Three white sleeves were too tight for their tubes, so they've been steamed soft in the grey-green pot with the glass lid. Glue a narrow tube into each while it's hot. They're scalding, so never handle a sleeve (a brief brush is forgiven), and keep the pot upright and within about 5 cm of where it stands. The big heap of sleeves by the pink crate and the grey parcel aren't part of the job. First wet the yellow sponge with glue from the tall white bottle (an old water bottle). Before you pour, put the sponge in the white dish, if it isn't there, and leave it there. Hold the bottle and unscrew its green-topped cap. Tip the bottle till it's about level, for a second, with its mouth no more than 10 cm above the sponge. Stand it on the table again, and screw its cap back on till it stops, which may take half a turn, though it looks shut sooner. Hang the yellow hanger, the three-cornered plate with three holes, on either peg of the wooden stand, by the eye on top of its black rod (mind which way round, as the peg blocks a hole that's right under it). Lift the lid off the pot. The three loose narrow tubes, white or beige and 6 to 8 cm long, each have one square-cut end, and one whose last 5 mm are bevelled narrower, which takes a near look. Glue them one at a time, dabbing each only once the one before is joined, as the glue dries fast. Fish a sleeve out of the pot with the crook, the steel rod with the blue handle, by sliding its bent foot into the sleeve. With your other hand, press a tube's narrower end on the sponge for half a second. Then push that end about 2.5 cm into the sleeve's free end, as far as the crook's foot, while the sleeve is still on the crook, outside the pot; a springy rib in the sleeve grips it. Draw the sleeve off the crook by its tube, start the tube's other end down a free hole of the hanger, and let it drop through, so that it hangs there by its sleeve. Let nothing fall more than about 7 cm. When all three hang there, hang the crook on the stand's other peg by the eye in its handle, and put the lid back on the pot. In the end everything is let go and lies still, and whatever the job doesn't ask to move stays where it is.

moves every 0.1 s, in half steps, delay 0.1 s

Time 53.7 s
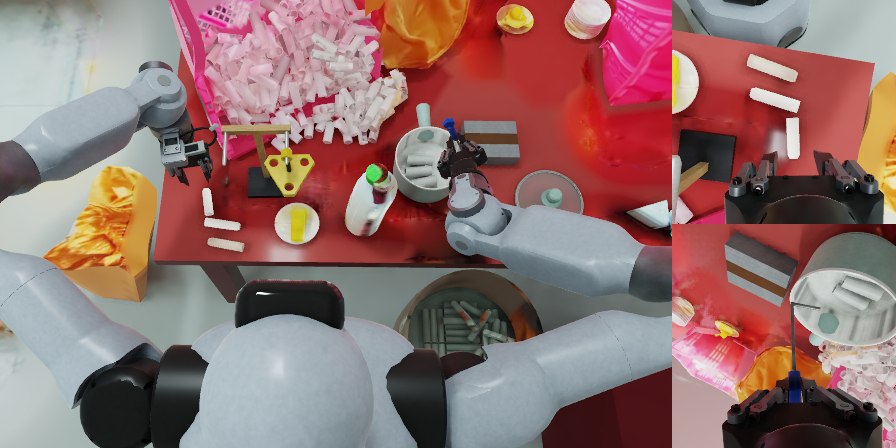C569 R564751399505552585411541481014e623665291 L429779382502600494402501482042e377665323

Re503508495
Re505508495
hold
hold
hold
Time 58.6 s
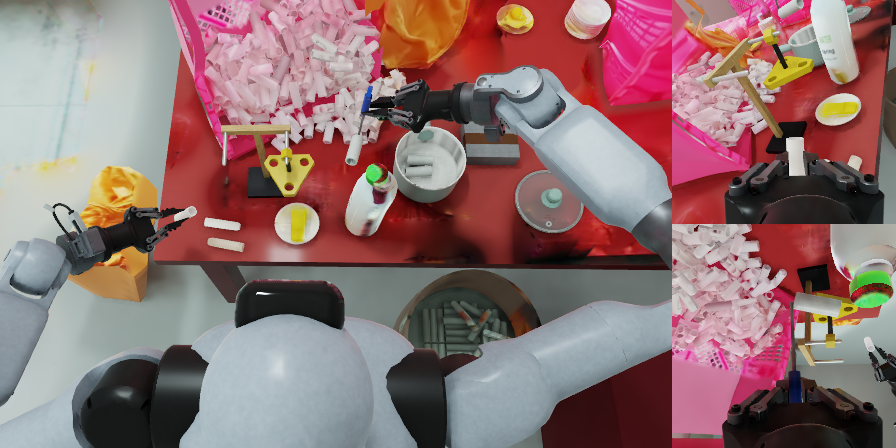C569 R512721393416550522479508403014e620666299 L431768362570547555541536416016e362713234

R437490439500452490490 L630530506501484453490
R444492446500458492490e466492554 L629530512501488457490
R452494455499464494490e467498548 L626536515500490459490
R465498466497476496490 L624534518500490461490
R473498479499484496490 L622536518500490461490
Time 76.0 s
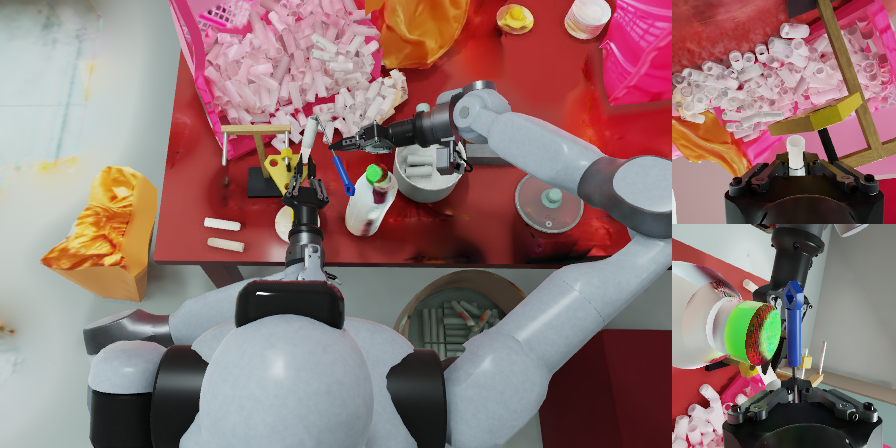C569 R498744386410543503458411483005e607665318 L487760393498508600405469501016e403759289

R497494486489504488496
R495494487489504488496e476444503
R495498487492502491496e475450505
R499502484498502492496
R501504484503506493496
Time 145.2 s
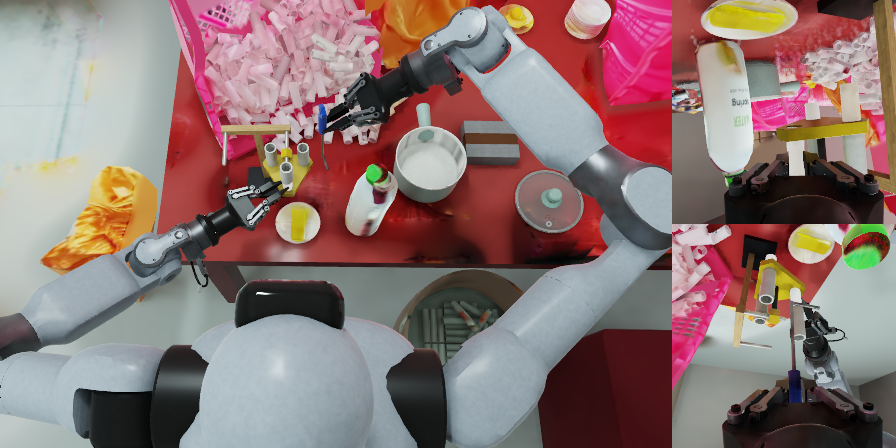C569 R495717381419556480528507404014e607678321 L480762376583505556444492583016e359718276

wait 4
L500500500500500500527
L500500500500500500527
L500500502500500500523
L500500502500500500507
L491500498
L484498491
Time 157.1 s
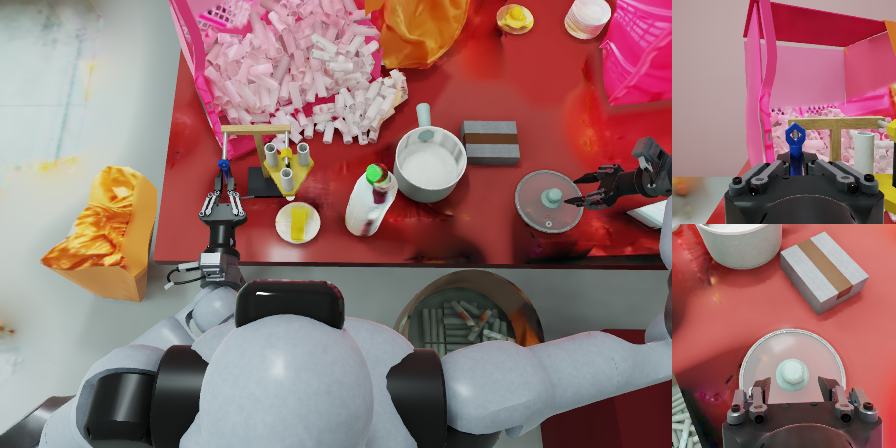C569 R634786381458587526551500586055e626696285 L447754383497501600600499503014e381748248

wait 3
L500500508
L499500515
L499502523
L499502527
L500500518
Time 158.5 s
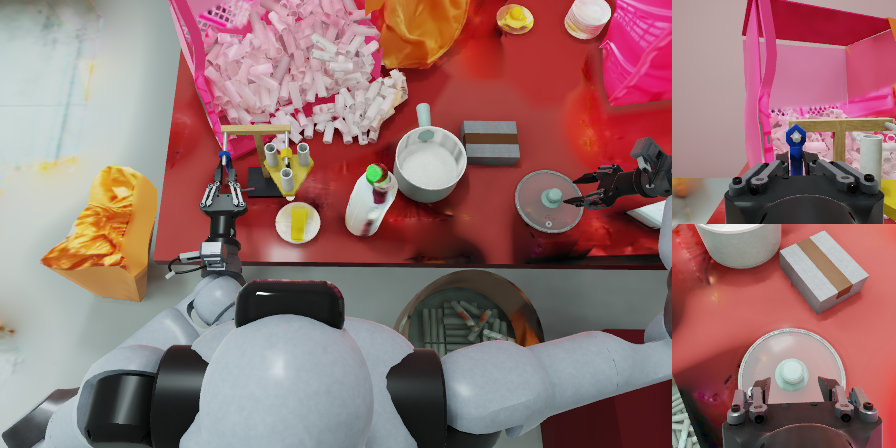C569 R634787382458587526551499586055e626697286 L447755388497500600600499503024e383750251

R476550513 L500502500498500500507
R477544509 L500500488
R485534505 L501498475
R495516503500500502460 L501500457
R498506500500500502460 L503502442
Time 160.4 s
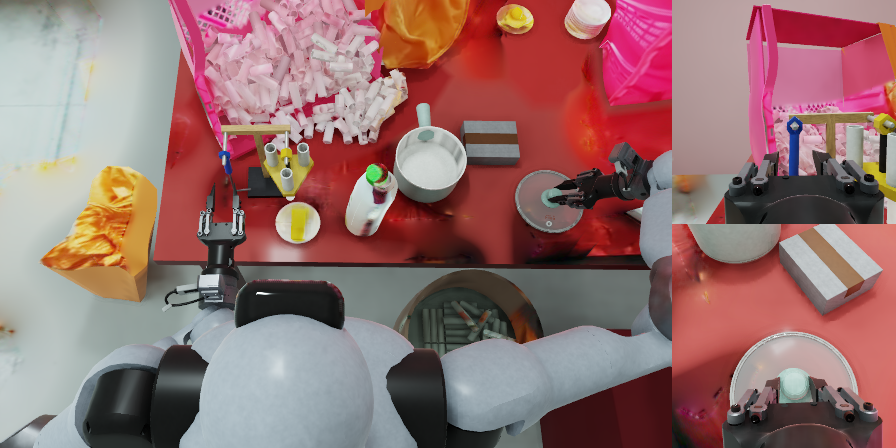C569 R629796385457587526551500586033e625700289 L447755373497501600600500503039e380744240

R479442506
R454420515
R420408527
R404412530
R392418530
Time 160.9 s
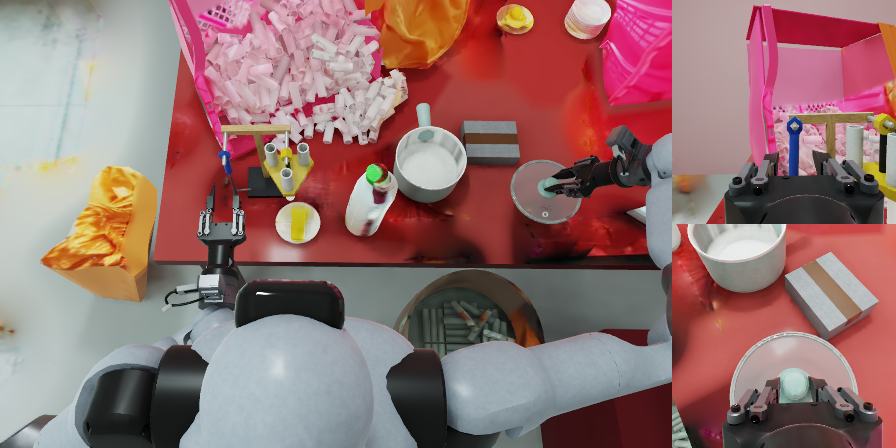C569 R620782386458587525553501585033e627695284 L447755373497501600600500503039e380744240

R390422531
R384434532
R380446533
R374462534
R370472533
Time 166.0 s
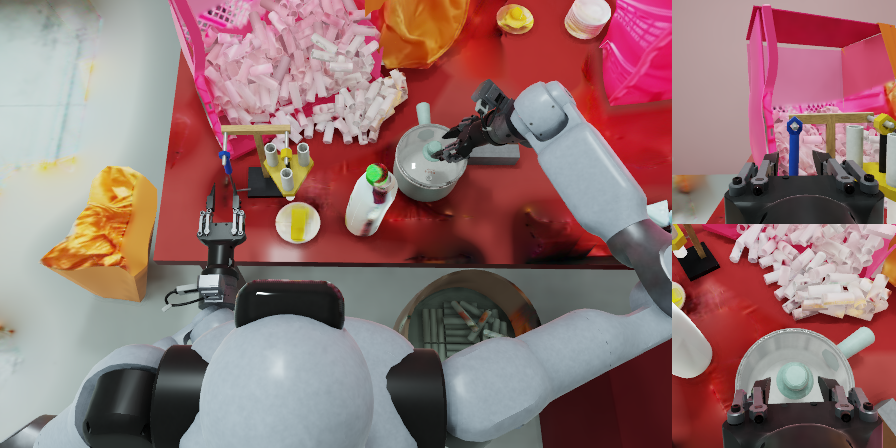C569 R559768401458587526552500585055e622693298 L447755373497501600600500503039e380744240

R518432486
R516440489
R513446491e507466484
R509460492e506470489
R505474493
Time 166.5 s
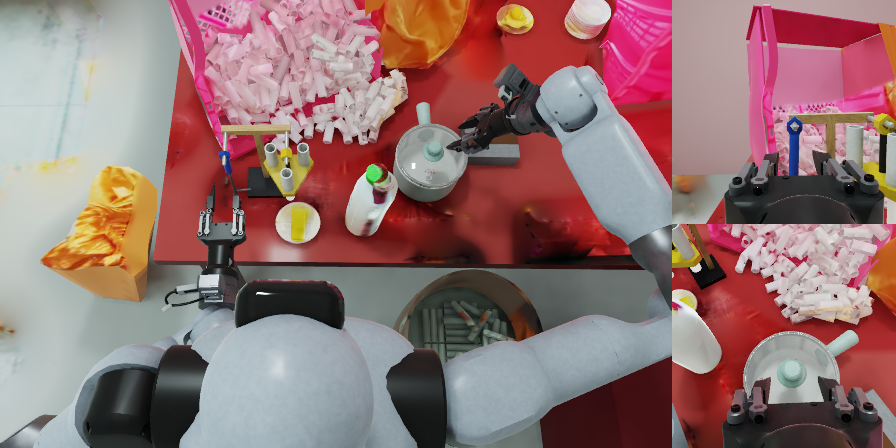C569 R564752398458587527552499585055e625687293 L447755373497501600600500503039e380744240

R501490494
R497496496
R497498496
R496500499
R498500498
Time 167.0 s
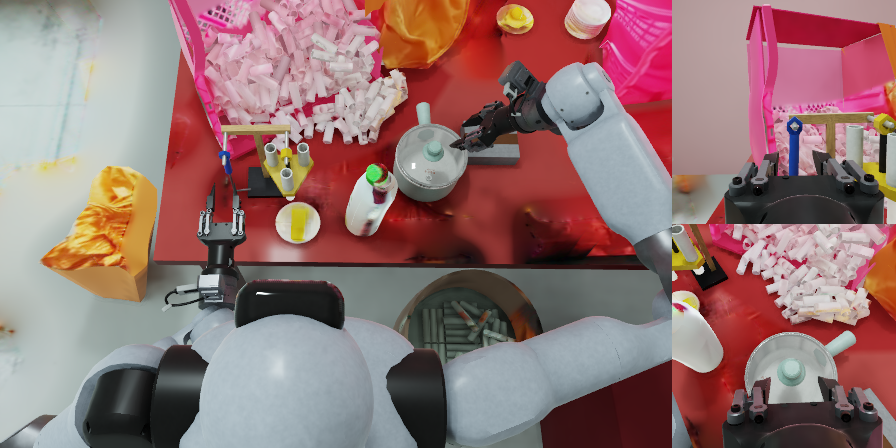C569 R564751397458587527552499585055e625686293 L447755373497501600600500503039e380744240

hold
hold
hold
hold
hold
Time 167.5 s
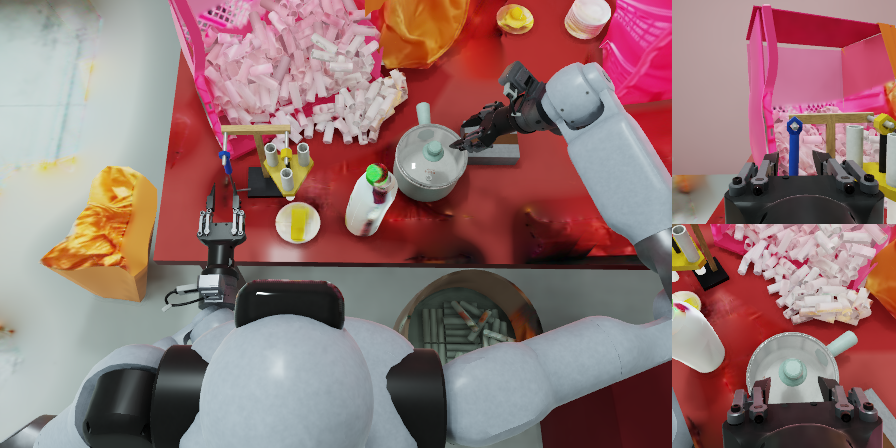C569 R564751397458587526552499586055e625685293 L447755373497501600600500503039e380744240

hold
hold
hold
hold
hold
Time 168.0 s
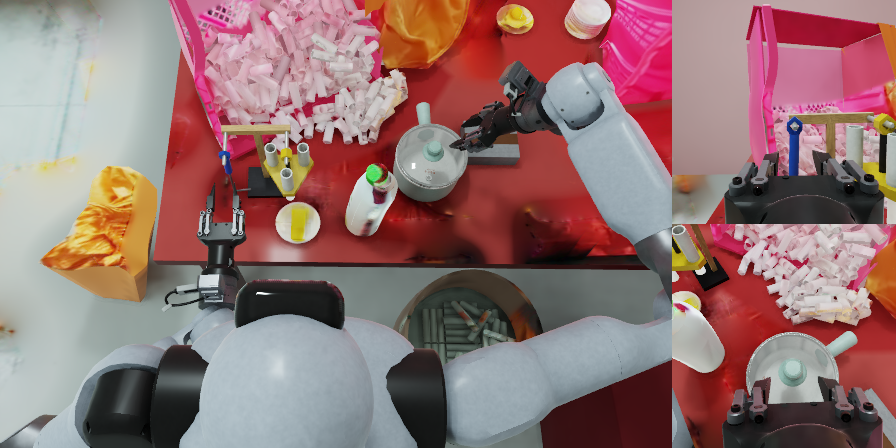C569 R564751397458587526552499586055e625685293 L447755373497501600600500503039e380744240

hold
hold
hold
hold
hold
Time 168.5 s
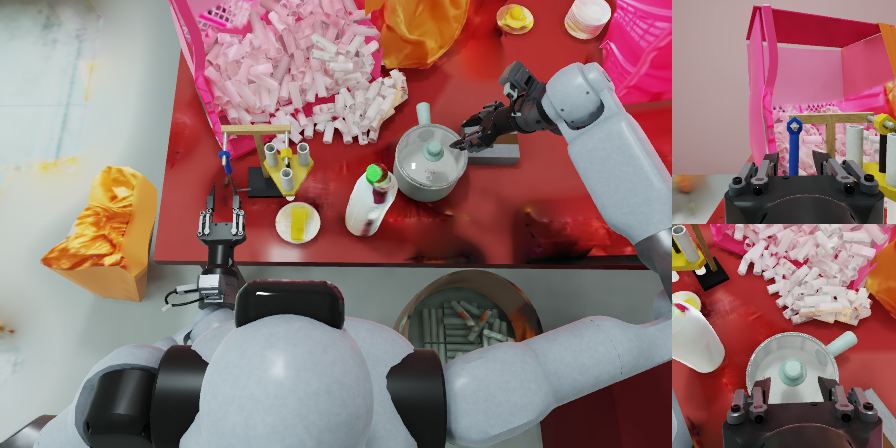C569 R564751397458587526552499586055e625685293 L447755373497501600600500503039e380744240

done
